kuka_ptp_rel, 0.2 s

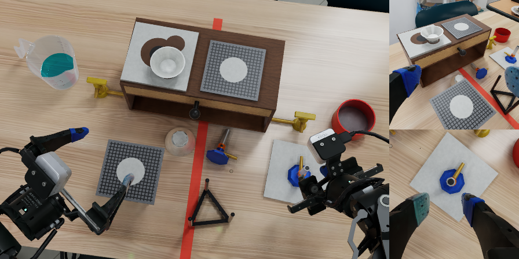R joints -3 43 -12 92 37 22 -48, 275 -211 99, 41 27 -87, 55 -84 0, 35. L joints 46 -33 -9 120 -22 -25 -6, 224 125 235, 79 -57 -23, -58 -81 0, 94. Camera 66 -31 899, 31 5 -95, 16 -99 0

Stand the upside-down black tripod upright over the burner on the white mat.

R: GRIP(35.6)
L: PTP_REL {A1 -4.02, A2 0.34, A3 6.13, A4 3.75, A5 1.23, A6 3.96, A7 14.14}
L: GRIP(80.0)
